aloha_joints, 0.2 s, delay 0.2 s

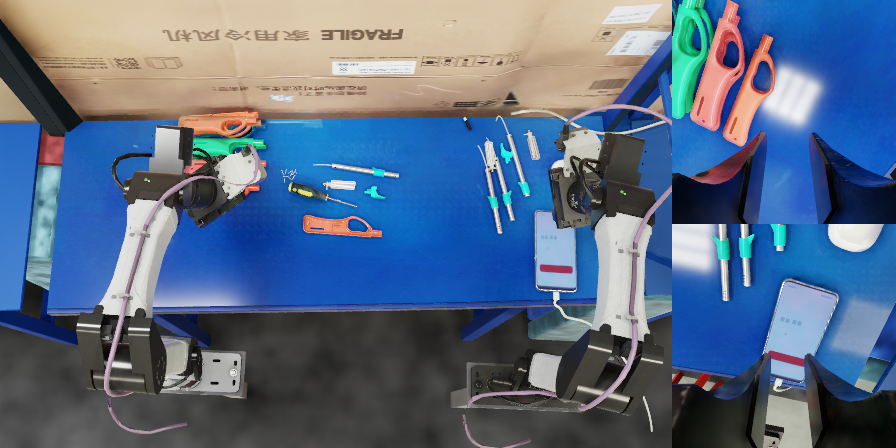R joints -11 83 69 -55 -11 -24, 295 -350 136, 39 11 -92, 26 -97 -1, 27. L joints -2 81 62 -51 24 57, 292 259 118, 30 -41 -86, -88 -47 -8, 35. Camera -79 32 1326, 27 1 -96, 5 -100 0
[-0.038, 1.410, 1.081, -0.891, 0.414, 0.994, 0.40, -0.196, 1.443, 1.202, -0.956, -0.185, -0.421, 0.31]

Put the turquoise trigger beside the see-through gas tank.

[-0.034, 1.360, 1.069, -0.961, 0.416, 0.998, 0.40, -0.196, 1.443, 1.202, -0.956, -0.185, -0.421, 0.32]
